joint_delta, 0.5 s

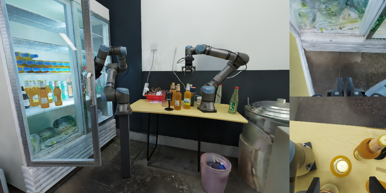R joints -20 -50 -114 -108 109 -95, 107 -257 299, -33 10 -94, 26 97 1, 70. L joints 92 -38 -121 -122 66 116, -90 668 271, 17 43 -89, 93 -38 0, 8. Camera -1278 287 362, 98 -6 -20, -6 -100 -1

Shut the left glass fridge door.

R500500500500500500501 L815386629407614826493
